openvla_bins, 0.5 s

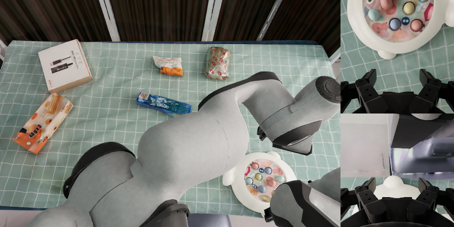R 327 310 713, -14 57 81, -99 -8 -12, 75. L 345 88 794, 4 42 90, -96 -24 15, 75. Camera 865, 0 -40 -91

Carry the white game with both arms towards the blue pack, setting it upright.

128 128 128 128 128 128 224 145 137 131 127 135 145 224
